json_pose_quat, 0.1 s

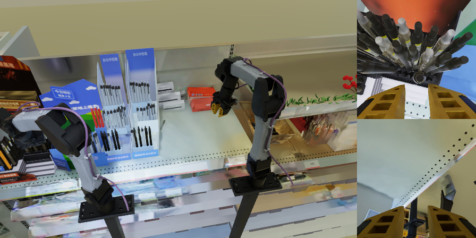R 282 -213 314, -14 28 -95, -84 -54 -4, 22. L 274 589 283, 55 13 -83, 25 -97 1, 22. Camera -507 117 1004, 74 -13 -66, -18 -98 0
{"right": {"position": [0.282, -0.213, 0.314], "rotation": [0.091, -0.867, 0.472, 0.128], "gripper": 0.022}, "left": {"position": [0.274, 0.589, 0.283], "rotation": [0.032, -0.948, -0.122, -0.293], "gripper": 0.022}}

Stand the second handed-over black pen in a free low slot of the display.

{"right": {"rotation": [0.092, -0.868, 0.472, 0.128]}, "left": {"position": [0.252, 0.582, 0.327], "rotation": [0.035, -0.945, -0.114, -0.303], "gripper": 0.021}}
